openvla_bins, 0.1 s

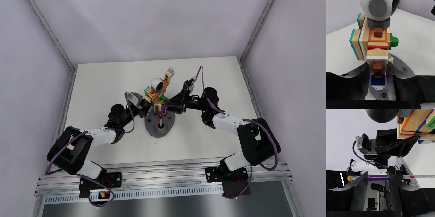R 17 -18 864, -97 -20 12, 2 41 91, 43. L -75 -34 965, 66 -64 39, 75 57 -34, 31. Camera 974, -1 -51 -86

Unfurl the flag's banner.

128 128 128 128 128 128 0 128 128 128 128 128 128 73
